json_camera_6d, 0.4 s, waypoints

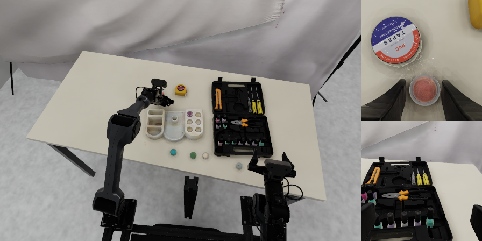R 341 130 818, 19 -70 68, 98 14 -12, 100. L -105 -105 1162, 13 6 99, 97 20 -14, 35. Camera 962, -2 -51 -86
{"right": {"position": [0.341, 0.130, 0.818], "rotation": [0.010, -0.695, -0.719, 0.982, 0.142, -0.124], "gripper": 0.100}, "left": {"position": [-0.105, -0.105, 1.162], "rotation": [0.210, -0.977, 0.031, 0.969, 0.204, -0.140], "gripper": 0.035}}

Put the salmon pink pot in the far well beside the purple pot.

{"right": {"position": [0.341, 0.130, 0.818], "rotation": [0.009, -0.695, -0.719, 0.982, 0.142, -0.124], "gripper": 0.100}, "left": {"position": [-0.105, -0.107, 1.161], "rotation": [0.208, -0.978, 0.031, 0.969, 0.202, -0.139], "gripper": 0.021}}
